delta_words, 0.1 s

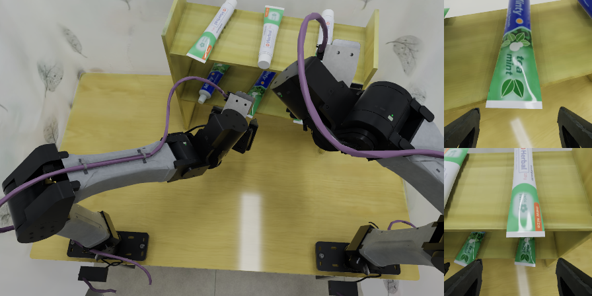R 170 503 348, 15 60 79, 98 2 -20, 58. L 36 698 395, 42 51 75, 88 -2 -48, 61. Camera 893, -2 91 41, 100 2 0

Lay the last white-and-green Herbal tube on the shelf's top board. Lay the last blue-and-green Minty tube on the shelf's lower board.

R right 4 down 7 near 11 tipnear 1 cw 1 tipright 1 open 1 L left 6 down 10 near 8 tipnear 1 tipleft 2 close 1
